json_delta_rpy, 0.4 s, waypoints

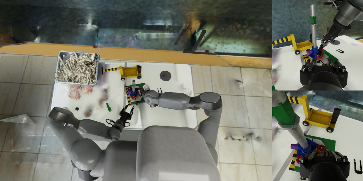R 507 17 95, 45 24 -86, 47 -88 -1, 31. L 360 83 145, 84 -33 -43, -37 -93 0, 37. Camera 70 47 1388, 32 0 -95, 5 -100 1

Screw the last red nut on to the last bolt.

{"right": {"position": {"x": 1.3, "y": -1.0, "z": 10.4}, "rotation": {"roll": -0.3, "pitch": 0.2, "yaw": 10.0}, "grip": 0.42}, "left": {"rotation": {"roll": 0.0, "pitch": 0.1, "yaw": 0.0}}}
